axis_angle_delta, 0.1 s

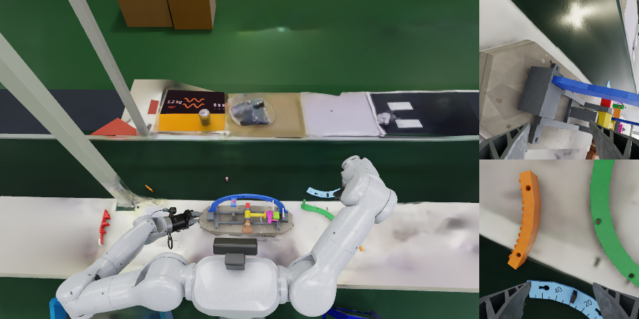R 413 -462 156, 1 -12 -99, -38 92 -12, 45. L 319 186 109, 42 -73 -55, 28 -47 84, 45. Camera -124 -32 1317, 53 4 -85, 3 -100 -2

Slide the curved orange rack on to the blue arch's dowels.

right position: 0.0 -1.2 -1.1; rotation: 0.18 -0.03 -0.98 2.6; gripper: 4.6
left position: 0.0 0.0 0.0; rotation: -0.06 -0.85 -0.53 0.1; gripper: 4.5
